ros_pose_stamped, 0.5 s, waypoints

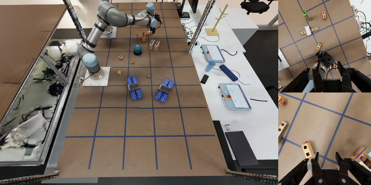R 595 241 91, 17 14 -97, 39 -92 -6, 55. L 645 282 396, 0 0 -100, 92 -38 0, 55. Camera 434 -1131 991, -1 49 -87, 100 -1 -1
right_pose: {position: {x: 0.5954, y: 0.2410, z: 0.0912}, orientation: {x: -0.974, y: -0.195, z: -0.099, w: 0.053}}
right_gripper: {position: 0.0552}
left_pose: {position: {x: 0.6448, y: 0.2817, z: 0.3965}, orientation: {x: -0.832, y: -0.555, z: 0.001, w: 0.002}}
left_gripper: {position: 0.0549}

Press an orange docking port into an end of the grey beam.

right_pose: {position: {x: 0.5592, y: 0.3165, z: 0.0691}, orientation: {x: -0.917, y: -0.378, z: -0.120, w: 0.052}}
right_gripper: {position: 0.0551}
left_pose: {position: {x: 0.6449, y: 0.2817, z: 0.3965}, orientation: {x: -0.832, y: -0.555, z: 0.001, w: 0.001}}
left_gripper: {position: 0.0551}
